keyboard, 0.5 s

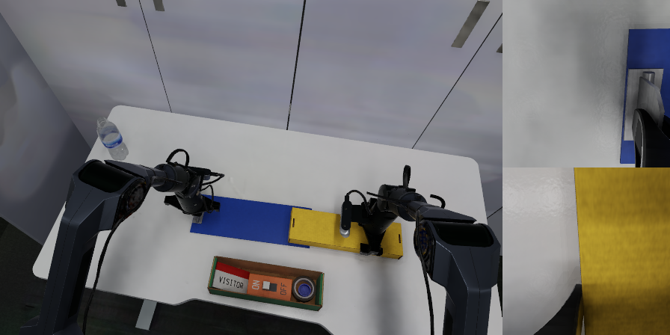R 305 931 354, -3 100 0, 16 0 99, 91. L -152 933 420, 1 100 8, 99 0 -14, 3. Camera 958, 0 85 52, 100 0 0

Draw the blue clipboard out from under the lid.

R> x12 L> d65 r1 s9 x3
